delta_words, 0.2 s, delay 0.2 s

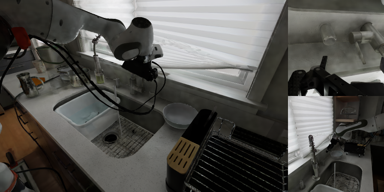R 0 340 760, 3 86 51, -84 -26 48, 84. Camera 543, -1 52 85, 100 1 0

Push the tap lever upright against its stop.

done
